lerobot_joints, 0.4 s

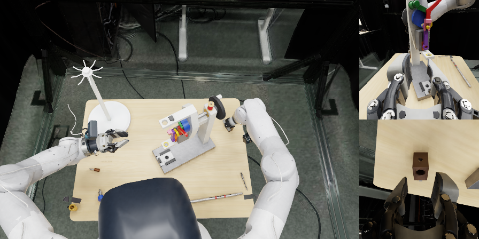R joints -4 -57 -34 -44 -169 19 -47, 595 -323 48, 23 13 -97, -51 86 -1, 40. L joints 16 -46 36 -71 40 -32 77, 440 136 250, 15 -96 23, -99 -16 0, 25. Camera 17 -44 1255, 44 -3 -90, -1 -100 2
{"right_j1.pos": -4.3, "right_j2.pos": -57.4, "right_j3.pos": -33.7, "right_j4.pos": -43.9, "right_j5.pos": -168.7, "right_j6.pos": 18.7, "right_j7.pos": -46.8, "right_grip.pos": 32, "left_j1.pos": 15.8, "left_j2.pos": -45.5, "left_j3.pos": 35.7, "left_j4.pos": -70.6, "left_j5.pos": 40.0, "left_j6.pos": -31.9, "left_j7.pos": 77.3, "left_grip.pos": 20}

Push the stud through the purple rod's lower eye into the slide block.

{"right_j1.pos": -3.4, "right_j2.pos": -60.9, "right_j3.pos": -43.2, "right_j4.pos": -40.9, "right_j5.pos": -161.3, "right_j6.pos": 20.5, "right_j7.pos": -42.9, "right_grip.pos": 32, "left_j1.pos": 15.8, "left_j2.pos": -45.5, "left_j3.pos": 35.7, "left_j4.pos": -70.6, "left_j5.pos": 40.0, "left_j6.pos": -31.9, "left_j7.pos": 77.3, "left_grip.pos": 20}
